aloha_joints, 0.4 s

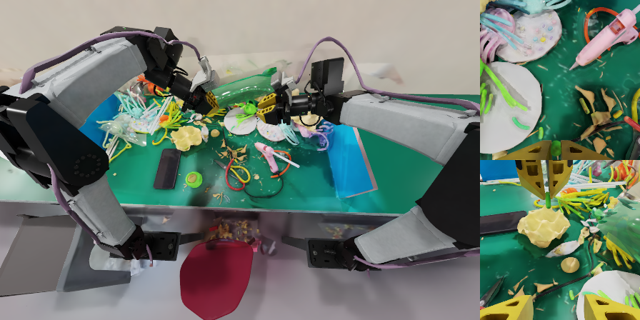R joints 15 107 74 -6 -62 -34, 396 -49 187, 12 95 -30, 99 -13 -3, 29. L joints -13 119 111 -70 47 69, 402 96 186, -2 -74 -67, -100 -2 6, 5. Camera 57 -3 550, 42 3 -91, 4 -100 -2
[-0.218, 2.085, 1.946, -1.221, 0.818, 1.209, 0.05, 0.269, 1.860, 1.285, -0.106, -1.079, -0.585, 0.30]

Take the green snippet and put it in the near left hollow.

[-0.246, 1.981, 1.857, -1.322, 0.318, 0.948, 0.01, 0.087, 1.529, 1.144, -0.351, -0.831, -0.567, 0.31]
